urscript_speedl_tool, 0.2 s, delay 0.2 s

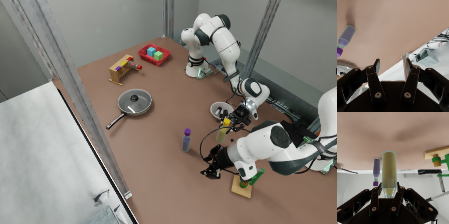R 319 928 660, -74 35 -58, 62 0 -79, 51. L 152 781 365, -49 86 14, -29 -1 -96, 59. Camera 1100, 0 76 65, 100 0 0

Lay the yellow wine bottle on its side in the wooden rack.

speedl(in_tool([0.000, 0.001, 0.002, 0.00, 0.00, 0.00]), a=5) # right
rq_move(225) # right
speedl(in_tool([0.000, 0.000, 0.000, 0.00, 0.00, 0.00]), a=5) # left
rq_move(89) # left
